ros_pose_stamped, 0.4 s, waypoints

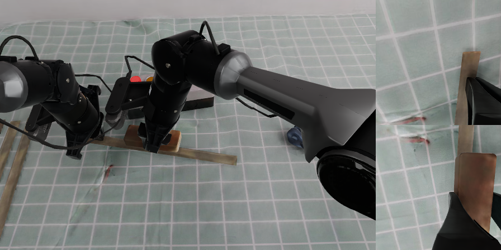R 363 106 48, 5 31 -95, 98 -21 -1, 38. L 391 224 16, 23 -4 -97, 95 -20 23, 0. Camera 30 31 517, 60 2 -80, -2 -100 -3
right_pose: {position: {x: 0.3630, y: 0.1063, z: 0.0480}, orientation: {x: -0.768, y: -0.620, z: -0.120, w: 0.107}}
right_gripper: {position: 0.0380}
left_pose: {position: {x: 0.3913, y: 0.2242, z: 0.0163}, orientation: {x: 0.772, y: 0.625, z: 0.076, w: 0.090}}
left_gripper: {position: 0.0000}

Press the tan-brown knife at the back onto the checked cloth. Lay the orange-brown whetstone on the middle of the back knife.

right_pose: {position: {x: 0.3628, y: 0.1035, z: 0.0341}, orientation: {x: -0.768, y: -0.620, z: -0.121, w: 0.107}}
right_gripper: {position: 0.0317}
left_pose: {position: {x: 0.3887, y: 0.2243, z: 0.0125}, orientation: {x: 0.772, y: 0.626, z: 0.069, w: 0.085}}
